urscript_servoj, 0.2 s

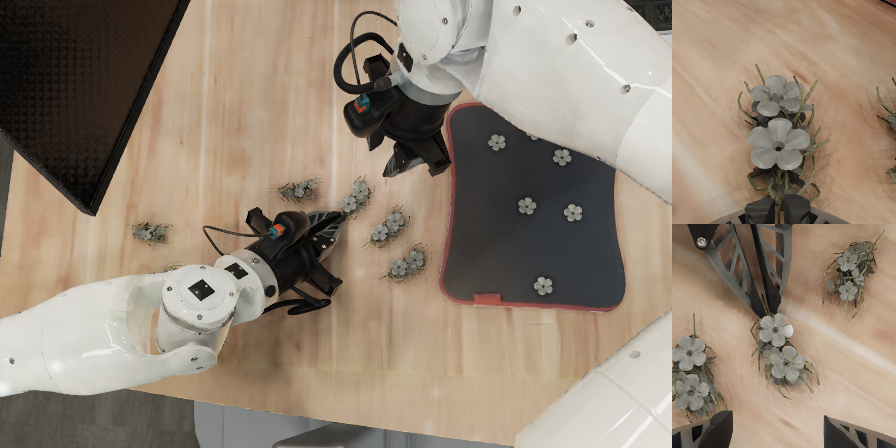R joints 2 -38 -19 -92 28 2 68, 382 -144 116, -20 38 -90, 88 48 0, 33. L joints 58 -52 -4 -114 -58 23 40, 329 -65 14, 56 -52 -64, -68 -73 0, 4. Camera 120 -205 842, 24 16 -96, -1 -99 -17
servoj([0.0391, -0.6651, -0.3343, -1.6113, 0.4817, 0.0308, 1.1804]) # right
rq_move(149) # right
servoj([1.0136, -0.9064, -0.0724, -1.9938, -1.0210, 0.3994, 0.6963]) # left
rq_move(244) # left

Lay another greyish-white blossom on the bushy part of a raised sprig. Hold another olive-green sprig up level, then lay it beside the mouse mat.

servoj([0.0372, -0.6573, -0.3374, -1.6046, 0.4774, 0.0158, 1.1824]) # right
rq_move(146) # right
servoj([1.0148, -0.9084, -0.0701, -1.9932, -1.0179, 0.3976, 0.6962]) # left
rq_move(181) # left
